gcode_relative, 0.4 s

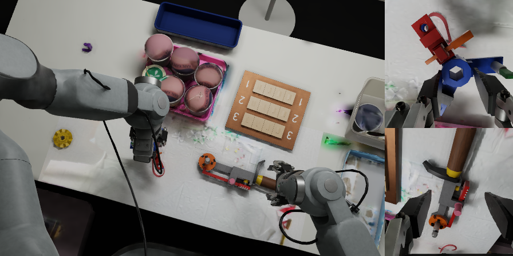R 322 -112 110, 9 24 -97, -97 -18 -14, 63. L 345 212 74, -6 2 -100, -15 99 2, 35. Camera 142 42 1317, 22 6 -97, 26 -97 0

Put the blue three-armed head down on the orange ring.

T1 G91 G1 X0.4 Y0.4 Z-1.1 A0.1 B0.3 C-0.4 S63.6
T2 G91 G1 X-0.4 Y-42.9 Z18.3 A-0.8 B-1.7 C29.7 S0.0
